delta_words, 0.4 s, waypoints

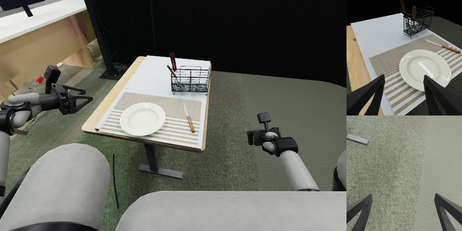R 419 619 472, 13 67 73, 98 -20 1, 89. L -323 357 450, 66 34 67, 71 -1 -70, 55. Base. Camera 568, 0 72 70, 100 0 0

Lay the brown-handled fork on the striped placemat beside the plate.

R right 0 tipaway 1 L up 1 tipaway 0 open 1 B514486490
